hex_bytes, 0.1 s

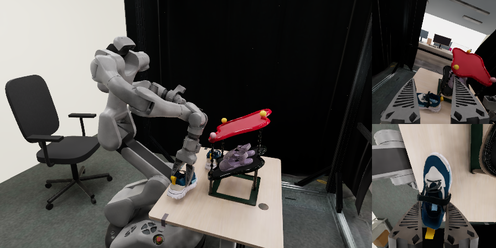R -32 688 1036, -28 96 -10, 83 18 -53, 80. L 90 440 1465, 89 35 -30, -19 -31 -93, 118. Camera 786, 0 34 94, 100 0 0

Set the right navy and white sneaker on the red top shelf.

8327D77067A47C175A6BD800800800800800800032
